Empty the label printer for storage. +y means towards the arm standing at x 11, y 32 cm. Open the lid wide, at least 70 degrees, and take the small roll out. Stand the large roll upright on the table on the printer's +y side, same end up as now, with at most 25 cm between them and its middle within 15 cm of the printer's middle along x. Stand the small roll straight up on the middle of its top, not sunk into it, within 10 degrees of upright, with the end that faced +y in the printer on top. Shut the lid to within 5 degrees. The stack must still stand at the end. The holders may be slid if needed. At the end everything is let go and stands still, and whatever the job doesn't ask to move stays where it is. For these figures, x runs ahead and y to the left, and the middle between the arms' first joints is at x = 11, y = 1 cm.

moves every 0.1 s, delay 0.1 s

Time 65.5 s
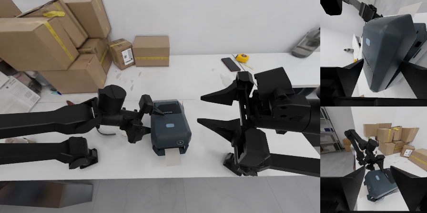C554 R522553286409529530531500595060 L498600300586550513458583464083

L495505494507505502500
L491503495505504501500
L488505495505504501500
L489504496505504501500
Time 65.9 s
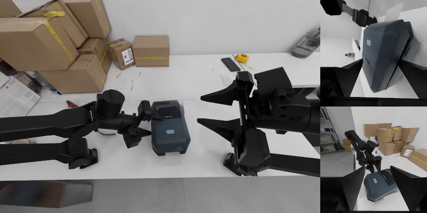C554 R522553286409529530531500595060 L495602297585551511453585475086

L480485491503502500500
L470467486
L466458483
L468457484499500501500
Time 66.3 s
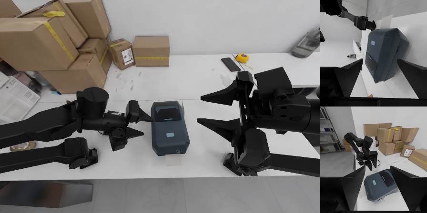C554 R522553286409529530531500595060 L484592293586550511452586479086

L481473490
L493491497
hold
hold
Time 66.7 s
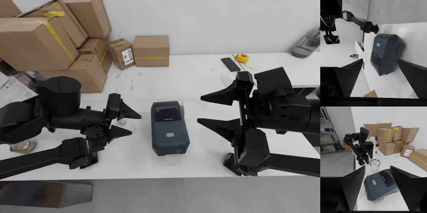C554 R522553286409529530531500595060 L479584290586549511453586480086

hold
hold
hold
hold
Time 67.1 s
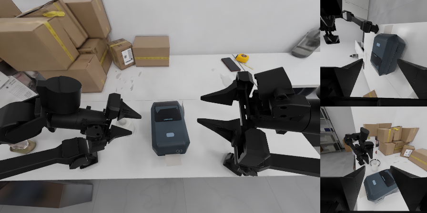C554 R522553286409529530531500595060 L479584290586549511453586480086

hold
hold
hold
hold
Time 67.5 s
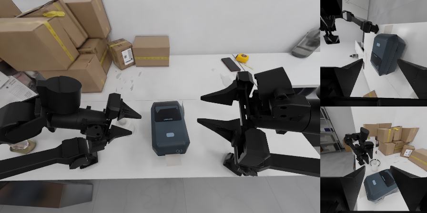C554 R522553286409529530531500595060 L479584290586549511453586480086

hold
hold
hold
hold
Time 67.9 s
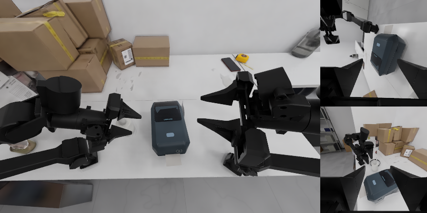C554 R522553286409529530531500595060 L479584290586549511453586480086

done
